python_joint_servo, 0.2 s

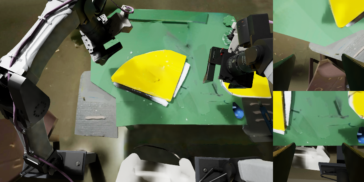R joints 7 89 72 -59 -5 16, 285 -249 127, 21 11 -97, -13 -98 -14, 86. L joints -21 122 115 -76 9 39, 382 160 129, 5 -18 -98, -87 -48 5, 86. Camera 66 -12 739, 28 5 -96, 4 -100 -4
right.servo_j([0.124, 1.561, 1.253, -1.035, -0.084, 0.283])
right.gripper.move(0.086)
left.servo_j([-0.365, 2.133, 2.005, -1.334, 0.150, 0.688])
left.gripper.move(0.086)

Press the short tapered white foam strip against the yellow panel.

right.gripper.move(0.087)
left.servo_j([-0.367, 2.138, 2.012, -1.334, 0.151, 0.686])
left.gripper.move(0.087)
